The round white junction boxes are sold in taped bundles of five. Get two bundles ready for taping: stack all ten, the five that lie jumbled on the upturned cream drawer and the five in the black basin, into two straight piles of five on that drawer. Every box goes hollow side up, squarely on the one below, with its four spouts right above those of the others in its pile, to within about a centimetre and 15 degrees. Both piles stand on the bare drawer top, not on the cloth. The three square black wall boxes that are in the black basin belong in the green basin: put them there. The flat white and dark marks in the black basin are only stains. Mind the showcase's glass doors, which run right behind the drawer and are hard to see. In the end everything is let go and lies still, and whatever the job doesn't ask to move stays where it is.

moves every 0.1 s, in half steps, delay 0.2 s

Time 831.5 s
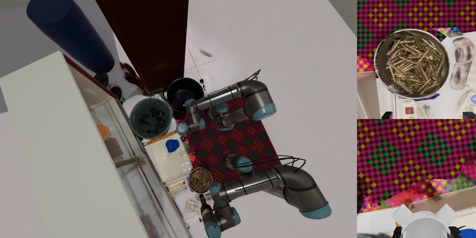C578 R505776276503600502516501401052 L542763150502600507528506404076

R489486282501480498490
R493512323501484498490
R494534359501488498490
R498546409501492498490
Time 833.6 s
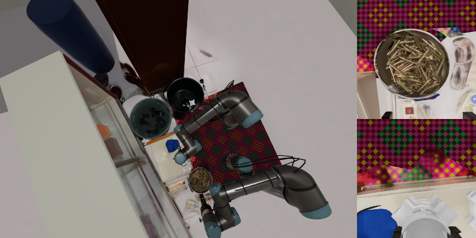C578 R503782235504600504529503404052 L542763150502600507528506404076

R500518500502500501525
R500512500502500501525
R500508500502500501525
R500504500500500500525
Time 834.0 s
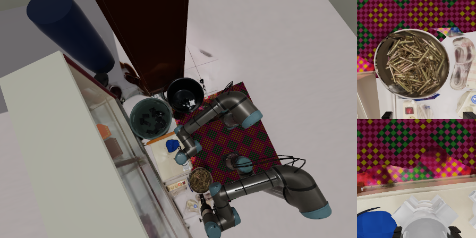C578 R503785235503600506528505404052 L542763150502600507528506404076

R499484497500500500524
R499466497500500500507
R498426499
R497388503
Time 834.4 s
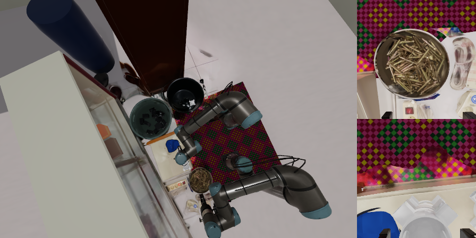C578 R503785235503600506528505404077 L542763150502600507528506404076

R501380534501500498492
R507382568499500497492
R517414623499500496492
R523444667500502494490
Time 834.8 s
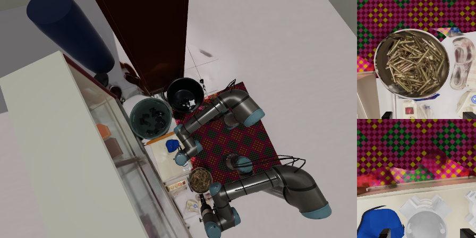C578 R503775236503600506528505404076 L542763150502600507528506404076

R531484702501502492500
R535512722501502490500
R536536731501502490500
R539552734502502488500
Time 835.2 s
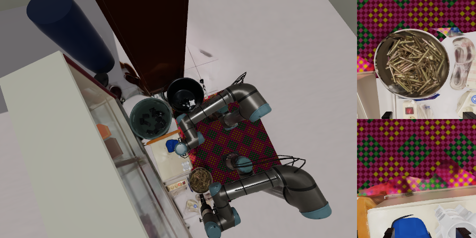C578 R505767254506600506528504404068 L542763150502600507528506404076

R539564734502502488500
R539570734502502488500
R538578731500502487500
R539582729500502487500
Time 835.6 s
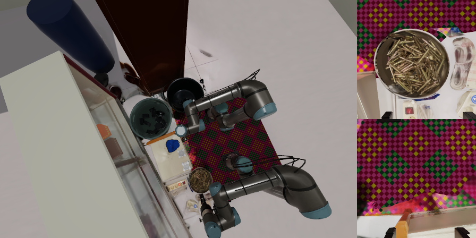C578 R509772282511599507527504404066 L542763150502600507528506404076

R539588727501502485500
R537592727502502486500
R539598723502502486500
R537604722502502486500
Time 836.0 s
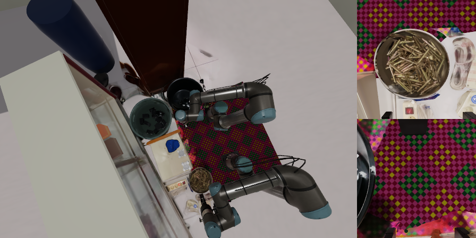C578 R513782310517598507527502404066 L542763150502600507528506404076

R539612717502502488500
R538622712500502487500
R537636703500502487500
R535646695502502488500
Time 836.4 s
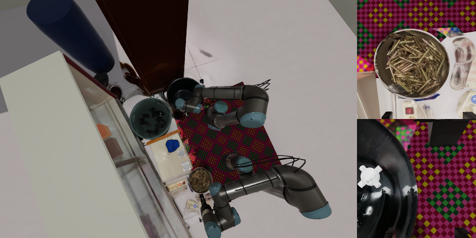C578 R517795337522597508526502403066 L542763150502600507528506404076

R533664677502502488500
R529676661501502490500
R527674631501502492500
R522666606501502492500
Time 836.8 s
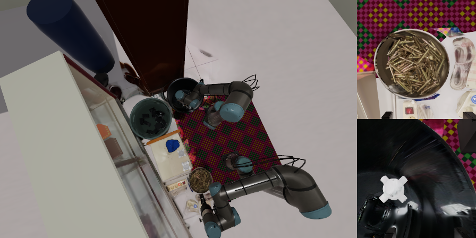C578 R521812361527596508525501403066 L542763150502600507528506404076

R518636575
R512608552
R508570532
R504542520
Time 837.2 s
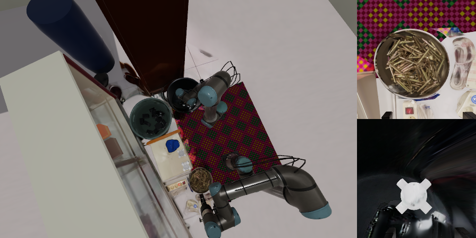C578 R523832375530595508524500403066 L542763150502600507528506404076

R500522513
R499510508
R498504506
R499502504
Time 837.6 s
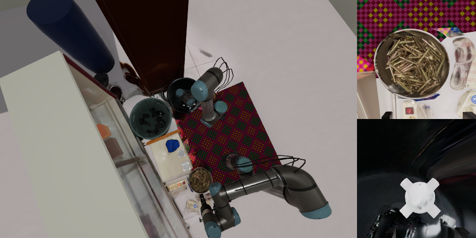C578 R524839377531595508524500403066 L542763150502600507528506404076

hold
hold
hold
hold
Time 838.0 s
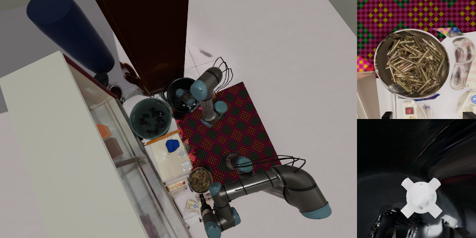C578 R524839378531595508524500403066 L542763150502600507528506404076

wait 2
R510508501
R522518505
R545538510
R566554515
R570572517501500498500
R569584514
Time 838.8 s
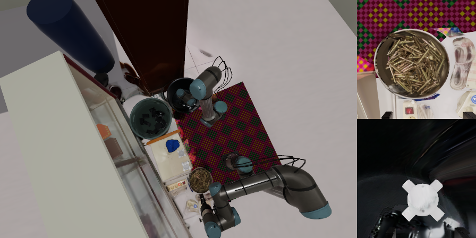C578 R526841379531595508524500403066 L542763150502600507528506404076

R555582512
R544574508
R530560504
R523548501
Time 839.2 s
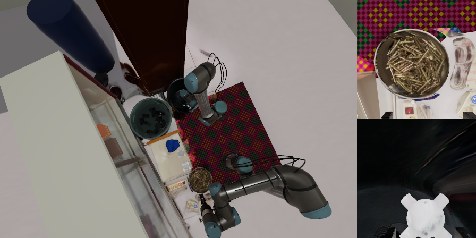C578 R534850381531595509524501403066 L542763150502600507528506404076

R517538499
R515534501
R513528500
R511522499
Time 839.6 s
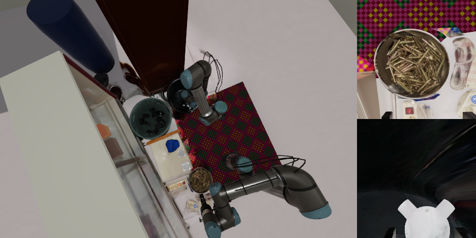C578 R537857382532595509524501403066 L542763150502600507528506404076

R506516500
R504510499
R503506499498502499460
R503504499500502500460
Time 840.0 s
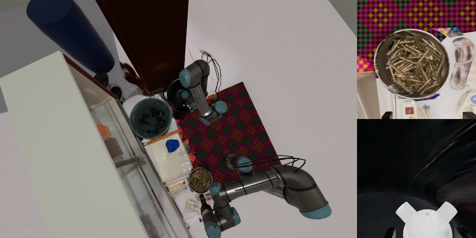C578 R538859382532594509524501403066 L542763150502600507528506404076

R502504501500502500460
hold
R500502500500500500460
R501500498500500500460
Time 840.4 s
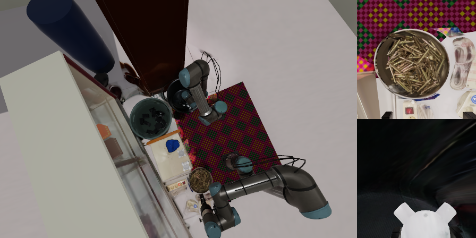C578 R538860382532594508524500403053 L542763150502600507528506404076

R499496497500500500460
R499496497500500500460
R499496497
R499496497
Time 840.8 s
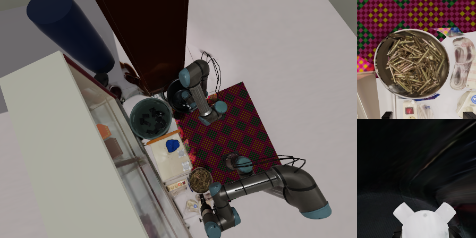C578 R538860382532594508523501403051 L542763150502600507528506404076

R501496498
hold
hold
hold
hold
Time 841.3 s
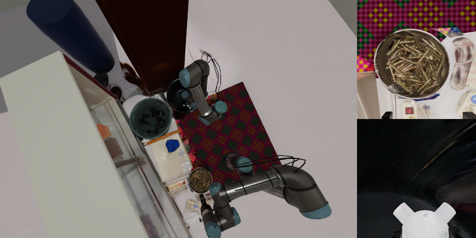C578 R538860382532594508523501403051 L542763150502600507528506404076

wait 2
R494484500
R488470498
R474428489500494500490 L495500515499504504500
R463392479500490500490 L489500532500508506500
R450360454495480496490 L474498572499514515500
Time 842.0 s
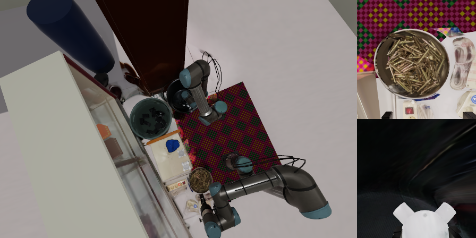C578 R538858381532594508524500403051 L542763150502600507528506404076

R442340433491472495490 L463496608499520521500
R441340416477468488490 L448494647500526534500
R442344407466468482490 L438492677503530543500
R445350398452472474490 L431492698508532553500
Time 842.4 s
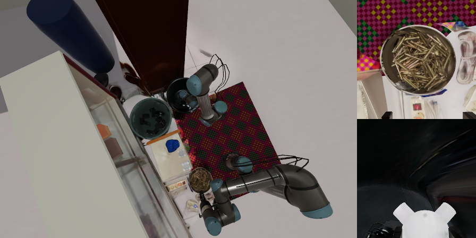C578 R532843377532594509531498405051 L540763157497600507523507403076

R446354394441474468490 L427490712512532561500
R445354385430478458490 L424490719519532565500
R443354378421480451490 L425488722524532569500
R439354366412484442490 L427488724532530569500
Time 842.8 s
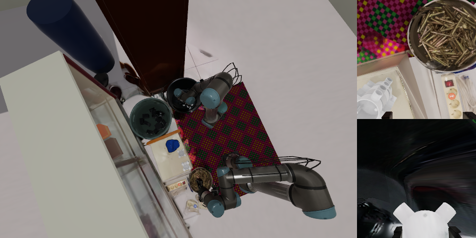C578 R525826365541591496541478412051 L531763180478597510508513401076

R433354356406488433490 L429486725536530569500
R428360348403492424490 L430486721541530566500
R421364342403496416490 L433484718543530562500
R414370333408502409490 L437486713545532557500
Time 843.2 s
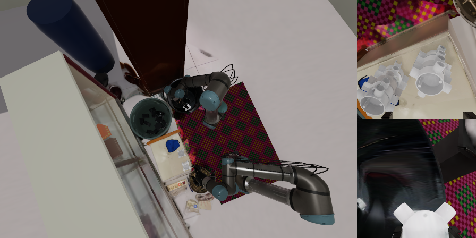C578 R518809349561573470538440430051 L521761206453585525491524403076

R409376327414504402490 L440486708546532553500
R402380323424506399490 L440486710547532549500
R397384319433508396490 L437488711546534547500
R395388318447506398490 L435492710543534541500
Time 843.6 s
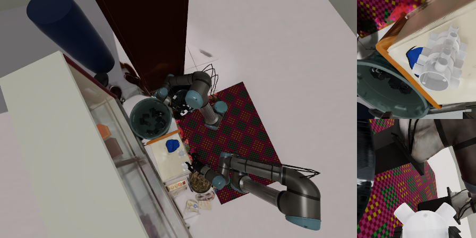C578 R509793329581530450509408461051 L512760232439564546471536411076

R395390318458504402490 L432496709541532536500
R404402336470500417490 L433504686535528528500
R416414352481496431490 L434512664529524522500
R432434385490494448490 L444516625518516514500
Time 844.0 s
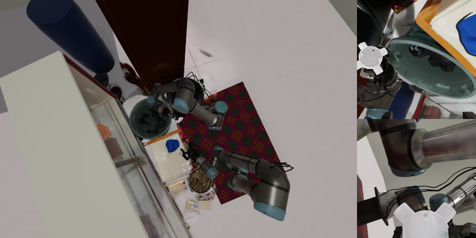C578 R497779307582481446469406485051 L503759257437543564453544424076

R449450412493494464490 L452518594512510508500
R466470443497496478490 L468514559507506504500
R480484466498498487490 L480510536
R489492482500498494490 L488506517
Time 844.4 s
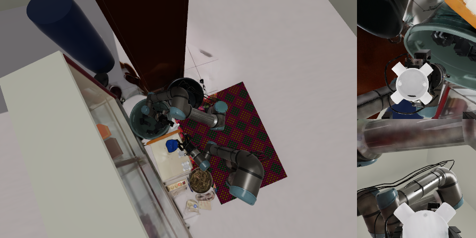C578 R488769292576459450447416490051 L496760274439532573444547432076

R494498492 L495502509
R497500497 L496500505
hold
hold
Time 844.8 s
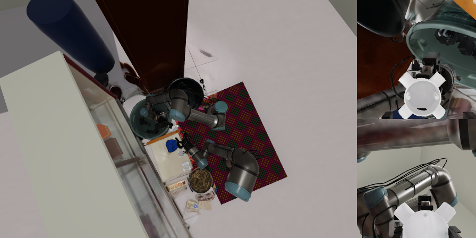C578 R486768289575456450444418490051 L494761277440531574443548433076

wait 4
L494510513
L486518525500502500500
L469532549501504498500
L457540568503506499500
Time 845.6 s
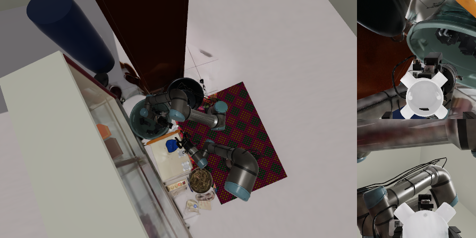C578 R486768289575455451444418490051 L494761278440531574443548434076

L454538571
L455534567
L464524551
L473518537
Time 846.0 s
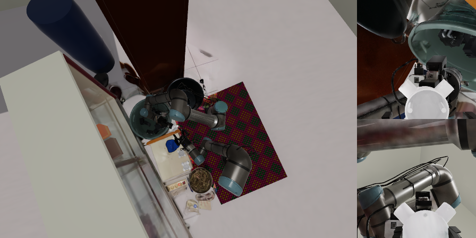C578 R486768289575456451444418490051 L490765284442531575441548435076

L482510522
L490506511
L494504506500500500460
L494502504500500500460
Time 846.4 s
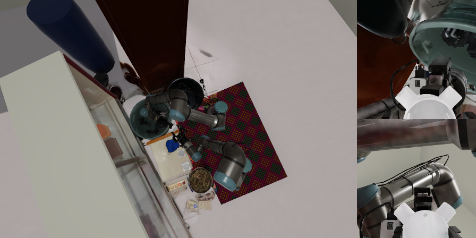C578 R486768289575455451444418490051 L486768290442530576441549436076

L497502503500500500460
hold
L498502499500500500460
L500500500500500500460
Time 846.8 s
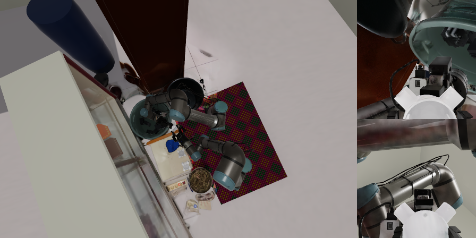C578 R486768289575455451444418490051 L486768290442530576441549436059

L500500500500500500460
L500500500500500500460
R499500497500502500525
R496500499500500500525
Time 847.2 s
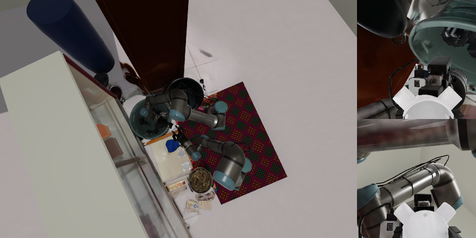C578 R486768290575455451444418490051 L485768290442530576441549436052

R496500499500500500525
R498500499500500500525
R485508506500500500524 L511494487
R474516515500500500507 L521490473
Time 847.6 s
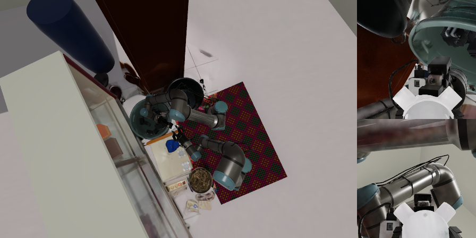C578 R486768289575455451444418490061 L485768290442530576441549436052

R455530529503500503500 L543476432495494490490
R438540541506500508500 L559464395489488482490
R445542534515500520500 L566460362480480466490
R454540525521500532500 L568458337471472455490
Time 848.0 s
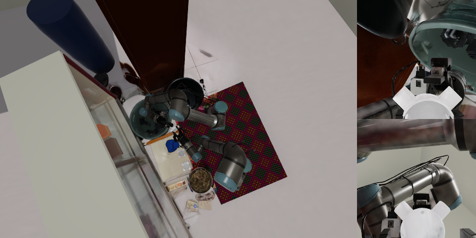C578 R483769291575456450445417490076 L488767287442531575442549435051

R478534503534500551500 L562466329465468446490
R496526486544500565500 L558474328462464441490
R511516472555500581500 L554484328460464436490
R520514464563500592500 L553490330459464434490
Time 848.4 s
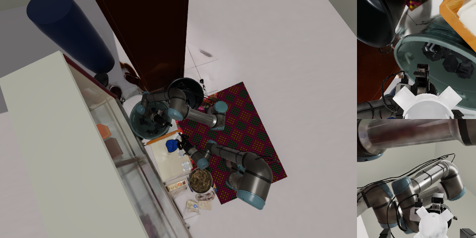C578 R478774294580470447455412483076 L495762270442549565458550425051

R523512461566502600500 L553498326456462429490
R524510459569502605500 L555504320453462426490
R523510461570502607500 L560518305449458418490
R523508461571502610500 L564530292446456413490
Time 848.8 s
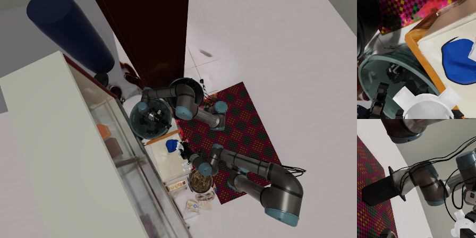C578 R480776290583514446489409460076 L500761250451574546483544412051

R523508461571502610500 L565550288450458414490
R522506459570502607500 L566566290453458417490
R521506461563502596500 L557584327462466431490
R519504460556502588500 L546598366470474444490
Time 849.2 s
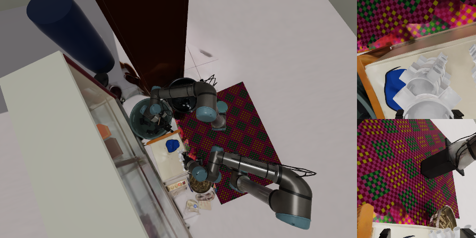C578 R484778285565563458527429435076 L506765226475594521512525404051

R518502466543502569500 L532592414481484462490
R516500471533502553500 L521584450488490477490
R511500480522500535500 L511558474494496487490
R508500488512500521500 L507538485496498492490
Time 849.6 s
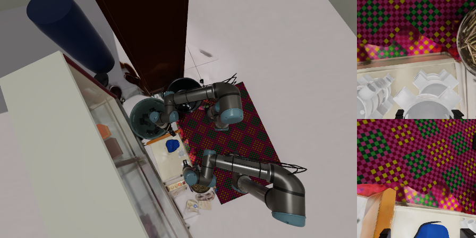C578 R486779281536590477548461421076 L512776209497600506528506404051

R504500493507500511500 L504522493
R503500497503500505500 L502512494
L501506496
L501504496
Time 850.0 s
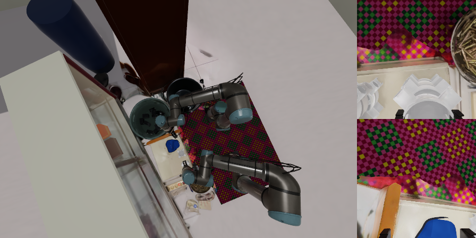C578 R487778279526595483551472419076 L513781206502600504529503404051

hold
hold
hold
hold
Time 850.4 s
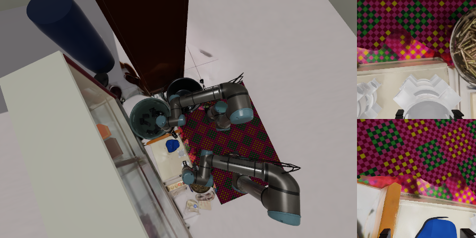C578 R487778279525595483552472419076 L513782206502600504529503404051

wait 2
L501504503504502499490
L501508503509504499490
L503518505509504499490
L503524505509504499490
L503524503506502500490
L501522503
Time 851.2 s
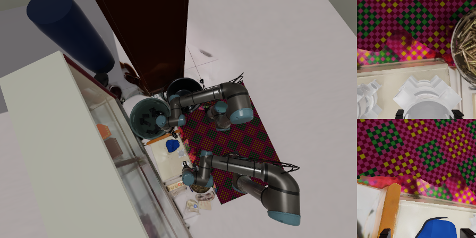C578 R488778279525595483552472419076 L513783206502600506528505404051

L501516503503502499525
L499512502503500499525
L499508502501500498525
L500506500500500500525
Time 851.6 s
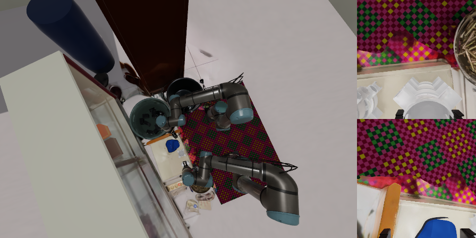C578 R487778279525595483551472419076 L513786206503600508527507404051

L500484500500500500524
L499464497500500500509
L496426494
L490392491
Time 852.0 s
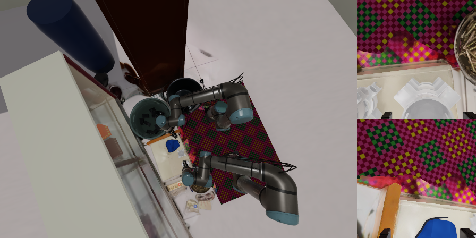C578 R487778279525595483552472419076 L514786206503600508527507404076

L473376487
L456370486
L454388487
L456406488
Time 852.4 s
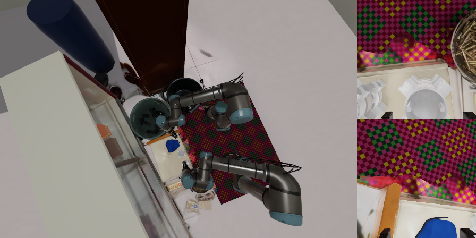C578 R487778279525595483552472419076 L512775205503600508527507404076

L469438492
L481462494
L490478497
L494488498
